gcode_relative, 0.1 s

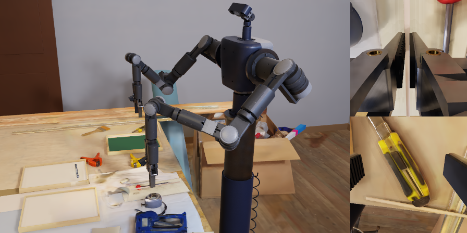R 458 -411 95, -1 2 -100, 0 -100 -2, 74. L 593 309 48, 0 0 -100, -4 -100 0, 4. Camera 992 1673 868, -32 -88 -34, -94 35 0

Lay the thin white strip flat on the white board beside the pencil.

T2 G91 G1 X0.1 Y0.3 Z-2.7 A0.0 B0.0 C0.0 S0.8
